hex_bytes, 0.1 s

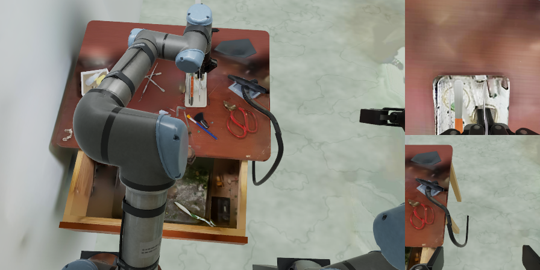R 388 586 282, 1 87 49, 100 1 -4, 88. L -10 994 650, -1 100 0, 100 1 -1, 5. Camera 1012, 0 93 37, 100 0 0

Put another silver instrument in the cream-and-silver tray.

8008008008008008000007F37F47FD800800800C5E
